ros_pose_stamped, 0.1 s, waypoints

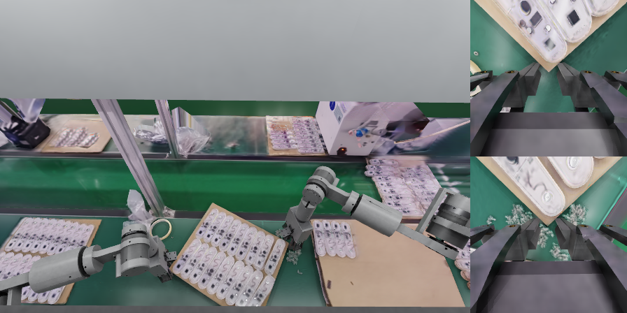R 438 -208 29, -2 2 -100, 96 29 -1, 25. L 336 249 30, 1 -2 -100, -95 -31 -1, 26. Base. Camera 108 0 918, 66 1 -75, 0 -100 -1
right_pose: {position: {x: 0.4376, y: -0.2080, z: 0.0289}, orientation: {x: -0.595, y: -0.804, z: -0.003, w: 0.014}}
right_gripper: {position: 0.0245}
left_pose: {position: {x: 0.3363, y: 0.2492, z: 0.0299}, orientation: {x: 0.809, y: -0.588, z: 0.010, w: 0.002}}
left_gripper: {position: 0.0265}
base: {forward: 0.0000, left: 0.0000, turn_left: 0.000}

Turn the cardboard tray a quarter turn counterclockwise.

right_pose: {position: {x: 0.4439, y: -0.2064, z: 0.0284}, orientation: {x: -0.604, y: -0.797, z: -0.003, w: 0.013}}
right_gripper: {position: 0.0196}
left_pose: {position: {x: 0.3299, y: 0.2477, z: 0.0297}, orientation: {x: 0.817, y: -0.576, z: 0.009, w: 0.002}}
left_gripper: {position: 0.0221}
base: {forward: -0.0008, left: 0.0010, turn_left: 0.001}
